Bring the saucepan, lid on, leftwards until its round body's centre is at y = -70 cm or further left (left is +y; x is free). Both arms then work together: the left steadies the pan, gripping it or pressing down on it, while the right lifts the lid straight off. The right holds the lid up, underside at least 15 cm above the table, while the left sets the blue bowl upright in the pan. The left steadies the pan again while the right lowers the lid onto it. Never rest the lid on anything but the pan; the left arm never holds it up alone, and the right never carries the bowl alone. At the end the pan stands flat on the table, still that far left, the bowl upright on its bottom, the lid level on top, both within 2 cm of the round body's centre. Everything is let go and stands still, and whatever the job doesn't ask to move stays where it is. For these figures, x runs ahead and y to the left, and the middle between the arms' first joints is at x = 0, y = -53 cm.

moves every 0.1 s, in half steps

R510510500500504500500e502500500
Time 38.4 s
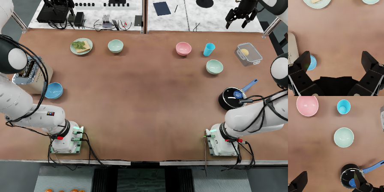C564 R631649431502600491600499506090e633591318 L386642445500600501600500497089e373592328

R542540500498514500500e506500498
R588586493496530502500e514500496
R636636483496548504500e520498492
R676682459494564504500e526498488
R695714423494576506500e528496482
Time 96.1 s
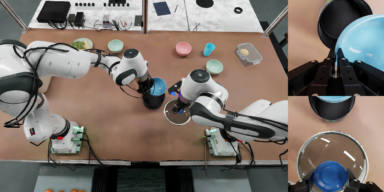C564 R552703324499600500578500563063e649600262 L509713357526596495576483562006e397594314

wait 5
L500520500
L500538500
L502560500
L508576502
L514590504
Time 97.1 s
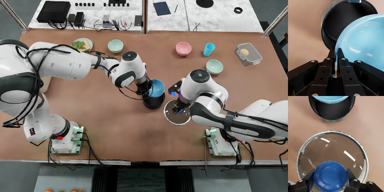C564 R552703324499600500578500563063e649600262 L506718356526597495575483564006e399594315

L518596504
L520602504
L520602502
L520578502502506498494
L520572502502506498494
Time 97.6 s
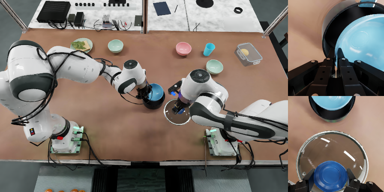C564 R552703324499600500578500563063e649600262 L506733356525597495575484564006e406598318

L518564502
L518560504
L518548504
L518544504
L518542504
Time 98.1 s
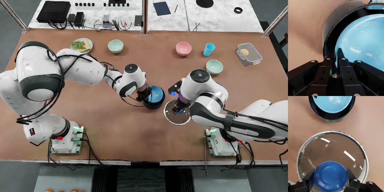C564 R552703324499600500578500563063e649600262 L506739356525597496575483564006e410601320

L520540504
L518536506
L518536506
L520536506
L520538506
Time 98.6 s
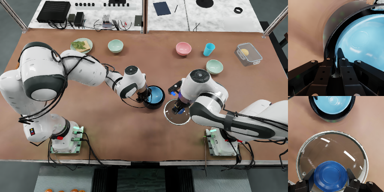C564 R552703324499600500578500563063e649600262 L506742356525597496575483564006e412602321

L520538506
L520534508
L518528506
L518526506
L518524504
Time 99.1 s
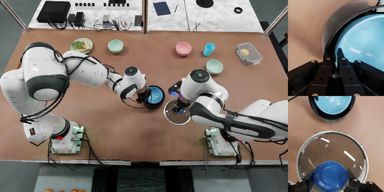C564 R552703324499600500578500563063e649600262 L506744356525597496575483564006e413603321

L518524504
L518524504
L518522506
L516516506
L514506506
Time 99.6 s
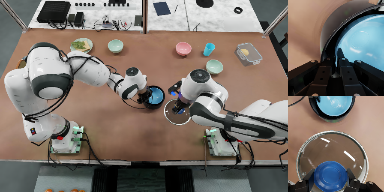C564 R552703324499600500578500563063e649600262 L508747356526597495576483562006e415605323

L508498502
L504498502
hold
hold
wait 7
L498498500500500500514
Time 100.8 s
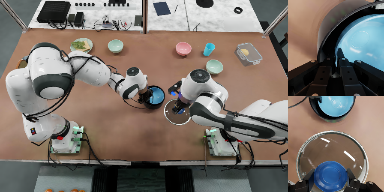C564 R552703324499600500578500563063e649600262 L509747356526596495577483562006e416605324

L498498500500500500506
L498498500500500500506
L496498498
L496500498
L496500498
L496500498
L496500498
L496500498
L496500498
L496500498
L496500498
L492478494
L490456492
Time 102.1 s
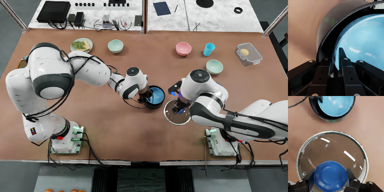C564 R552703324499600500578500563063e649600262 L509747357526596495576482562012e416605324

L486428490
L482406488
L472394496502498508540
L464390506504496512540
L464408510506496514540
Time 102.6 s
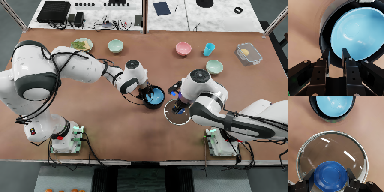C564 R552703324499600500578500563063e649600262 L508731356525597493577485561030e408599319

R488500516 L460438538506496516540
R476500530 L460468562508496516540
R474500536 L466488566508496516540
R460502556 L473500580508496516528
R450504572 L477504590508496516516
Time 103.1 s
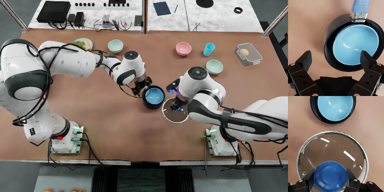C564 R549702328498600500578501562063e645598265 L501725364518598494578489562087e402596318

R452504570 L483506584508496514500
R447506574 L485512594508498514500
R441508578 L485518602508498516500
R446508566 L489518592506500514500
R442508568 L487520600508502516500
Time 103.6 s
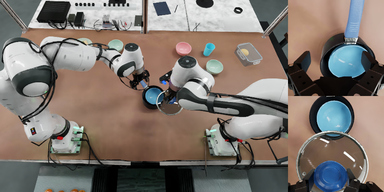C564 R540703340499600499579502562063e634593277 L496725377513599496577493563088e404598322

R440506572 L485520606508502516500
R448504562 L487518596508502516500
R442504566 L485518602508502516500
R438504570 L481518606508502516500
R444504560 L485516596508502516500
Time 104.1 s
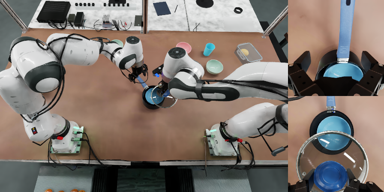C564 R532703352499600499578501563063e625590290 L492726391507600497577497563088e407601327

R444504558 L487516586508502514500
R448504552 L492516572508502512500
R452502546 L494514560508502512500
R458502540 L494514554508502512500
R466502530 L494512548508502510500
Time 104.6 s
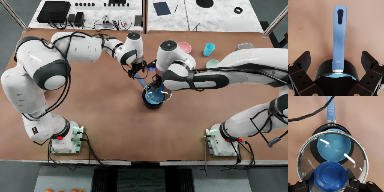C564 R525703361499600499578501563063e619590302 L490727398504600497577499563088e409603330

R472500524 L496510542508502510500
R476498520 L496510536506502508500
R478498518 L496510532506502508500
R478496516 L498508532506502508500
R480498516 L498510530506502508500
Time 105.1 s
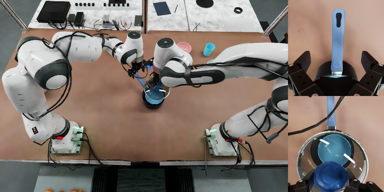C564 R521704365499600499578502563063e617591307 L490727400503600497577499563088e410604330

R480498514 L498510530506502508500
R484498510 L500510526506500506500
R488498506 L500508518504500504500
R492496502 L500504510
R494496500
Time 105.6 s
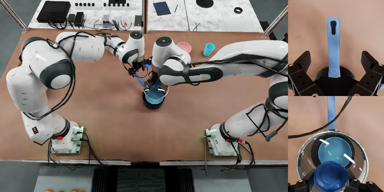C564 R520704367499600499578502563063e616592310 L490729404500600500579500562088e412606332

R496496500 L500496498
R498496500 L498494496
L498496494
L498496494
L498496494
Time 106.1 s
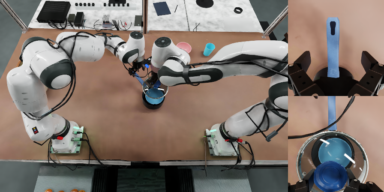C564 R519703367499600500578501563063e616592310 L490729404500600500578500563088e412606332

L498496494
L498496494
L498496494
L498496494
L498496494
L498514494500500500484
L498530494500500500484
L498546494500502500484
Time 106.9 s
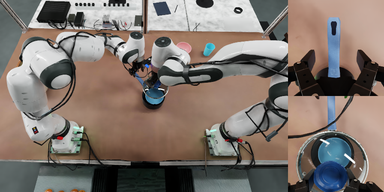C564 R519703367499600500578501563063e616592310 L489729403499600500578501563074e412606332

L500554496
L506556500
L508552504
L510548506
L510542506
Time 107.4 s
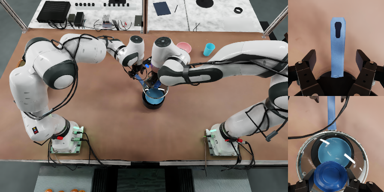C564 R519703367499600500578501563063e616592310 L488735402498600499578502562072e414607333

L510540506
L510540506
L510540506
L510534506
L510528506
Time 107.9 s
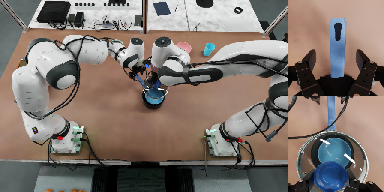C564 R519703367499600500578501563063e616592310 L488738402498600500578502562072e415609334

L510522506
L510520506
L508518504
L506514502
L504508500
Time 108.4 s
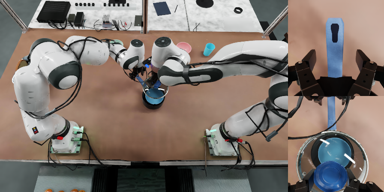C564 R519703367499600500578501563063e616592310 L489741403499600501578500562072e416610335

hold
L502496500
L502496500
L502496500
L502496500
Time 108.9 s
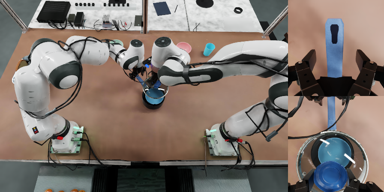C564 R519703367499600500578501563063e616592310 L489742403500600500579500562072e416610335

L502496498
L502496498
L502496500
L502496500
L502496500
L500496500500502500460
L500496500500502500460
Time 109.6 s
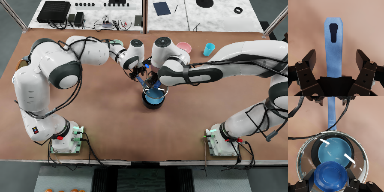C564 R519703367499600500578500563063e616592310 L490742403500600500579500562065e416610335

L500498500500502500460
L498498500500500500460
L498498498500500502460
L498498498500500502467
L498498498500500502473
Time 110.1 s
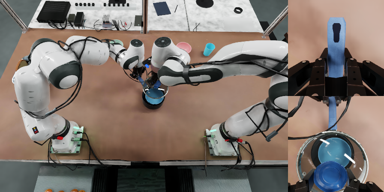C564 R519703367499600500578500563063e616592310 L490741403500600500579500561027e416610335

L498498498500500502473
L498498498500500502473
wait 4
R498522498
R498544498
R496574498
R494596498
R490584498
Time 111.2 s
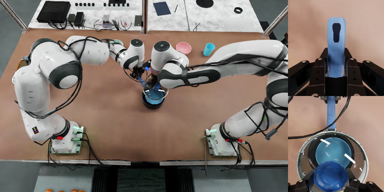C564 R520710366501600500577499563063e614593313 L490741403500600500579500561027e416610335

R490582498
R490572500
R490560500
R492556498
R492550496
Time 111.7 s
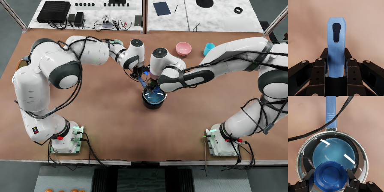C564 R519721367501600499577500563063e612595320 L490741403500600500579500561027e416610335

R494544496
R494536496
R496532498
R496530498
R496530498
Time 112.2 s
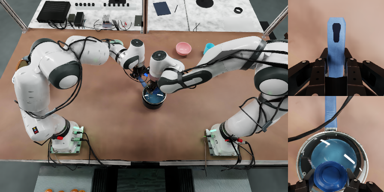C564 R519726367501600499577500563063e610596323 L490741403499600500579500561027e416610335

R496532496
R496532496
R496526496
R496520496
R496516496
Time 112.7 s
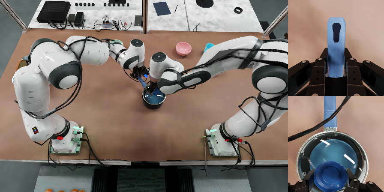C564 R519728367501600499577500563063e610597325 L490741403499600500579500561027e416610335

R496512496
R498510494
R500508496
R500504498
hold
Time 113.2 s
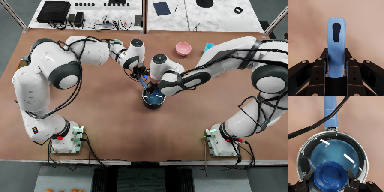C564 R519730366499600500578500563063e609597325 L490741403499600500579500561027e416610335

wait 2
R496498498
R494498498
R494498498
R494498498
R494498498
R494498498
R494498500
R496500500
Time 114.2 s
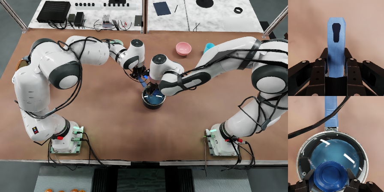C564 R518730366499600500578500563063e609597325 L489741403499600500579501561027e416610335

R496500502
hold
hold
hold
hold
hold
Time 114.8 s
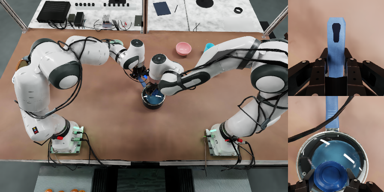C564 R518730366499600500578501563063e609597326 L489741403499600500579501561027e416610335

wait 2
R502504500
R502510500
R502516500
R502518500
R500514500
R498508500
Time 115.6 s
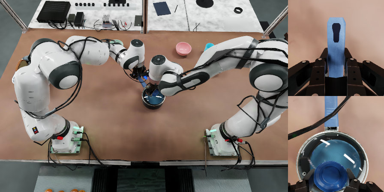C564 R518732366500600500578500563063e608598327 L489741403499600500579501561028e416610335

R500506502
R500506502
R500506502
R500506502
R500506502
R500506502
R500506502
R500504502
R502504502
R502504502
R502504502
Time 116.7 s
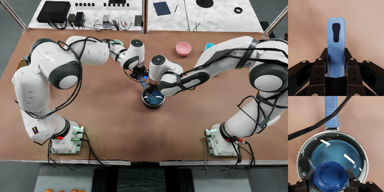C564 R518732366500600500578500563063e608598327 L489741403499600500579501561028e416610335

R502504502500502500527
R502504502500502500527
R502504502500502500527
R504504500500500500519
R504502494498500498507
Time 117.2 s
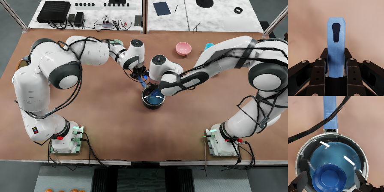C564 R517733367499600500578501562090e608598328 L489741403499600500579501561028e416610335

R504498492
R504496494
R504496494
R504496494
R504496496
R504496496
R504496498
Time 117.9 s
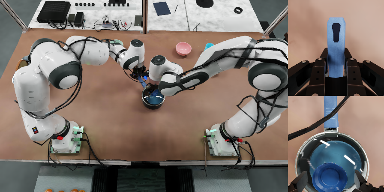C564 R518733366500600500578501563089e608598328 L489741403499600500579501561028e416610335

R502470498
R502446500
R500416502 L502498502500500498540
R502394502 L502498502500500498540
R506390502 L502498502500500498540
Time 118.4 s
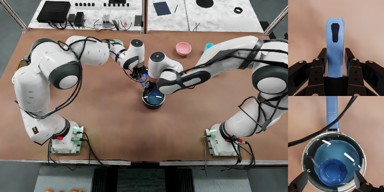C564 R517724366501600500579500561089e610597324 L490741403500600501579500561040e416610335

R508398502 L500476500498500500538
R510410500 L496456496498500500525
R508438500 L496436492498500502513
R506462500 L492428490
R504480500 L488432488
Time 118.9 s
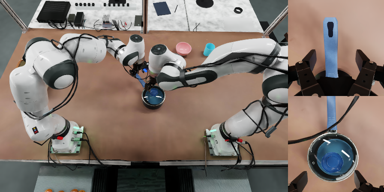C564 R518712366501600502579498561089e613593316 L491732404502600502579498561072e413607333

R502488498496496504500 L488444488
R502490498496496504500 L488460488496498504500
R502490500 L490472488496498506500
R502490502 L490482490496498506500
R502492500 L492486490498498506500
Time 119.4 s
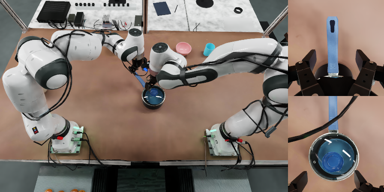C564 R517711366500600500578501562089e613593315 L491723404502600501579498561072e410604331

R502496498 L492486492
L492486490
R504502498 L492484490498498506500
R504504498 L492486490498498506500
R504504500 L492492490498498506500
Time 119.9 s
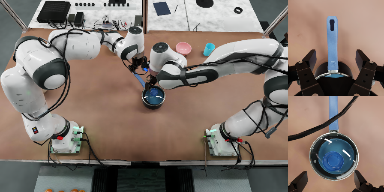C564 R518711366500600500578500563089e614593315 L491720404502600501580497561072e409603330

L490498492498498506500
L490504492498498506500
L490506492498498506500
L492506490498498506500
L492506490498498506500
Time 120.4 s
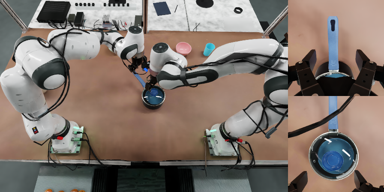C564 R518711366500600500578500563089e614593315 L490719404501600501580498560072e408603330

L494504492
L496502496
hold
hold
hold
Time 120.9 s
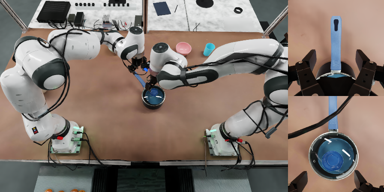C564 R518711366500600500578500563089e614593315 L489720403500600500579500561072e408603330

hold
hold
hold
hold
hold
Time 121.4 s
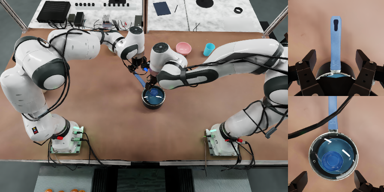C564 R518711366500600500578500563089e614593315 L489720403500600500579500561072e408603330

hold
hold
hold
hold
hold
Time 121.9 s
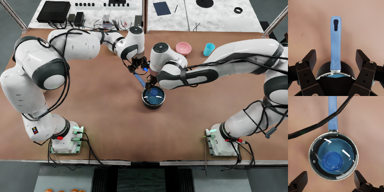C564 R518711366500600500578500563089e614593315 L489720403500600500579500561072e408603330

hold
hold
hold
hold
hold
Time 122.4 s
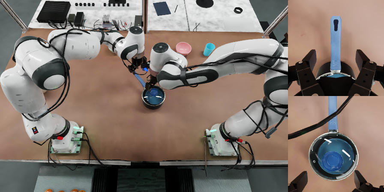C564 R518711366500600500578500563089e614593315 L489720403500600500579500561072e408603330

done
